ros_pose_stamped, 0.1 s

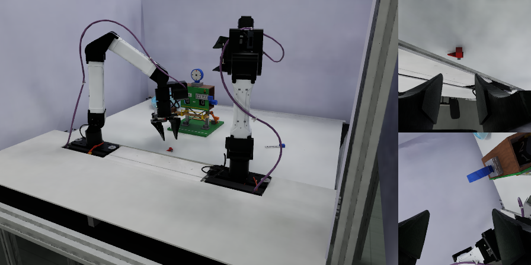R 342 -75 331, 61 69 -40, -40 -17 -90, 90. L 110 23 51, -18 -18 -97, 73 -68 -1, 45. Camera -878 -591 513, 84 41 -36, 44 -90 0
right_pose: {position: {x: 0.3420, y: -0.0750, z: 0.3311}, orientation: {x: -0.751, y: 0.369, z: -0.143, w: 0.528}}
right_gripper: {position: 0.0898}
left_pose: {position: {x: 0.1097, y: 0.0226, z: 0.0507}, orientation: {x: 0.908, y: 0.397, z: -0.122, w: 0.048}}
left_gripper: {position: 0.0447}

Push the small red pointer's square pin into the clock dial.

right_pose: {position: {x: 0.3423, y: -0.0752, z: 0.3310}, orientation: {x: -0.751, y: 0.370, z: -0.144, w: 0.528}}
right_gripper: {position: 0.0902}
left_pose: {position: {x: 0.1125, y: 0.0224, z: 0.0378}, orientation: {x: 0.914, y: 0.383, z: -0.122, w: 0.049}}
left_gripper: {position: 0.0443}
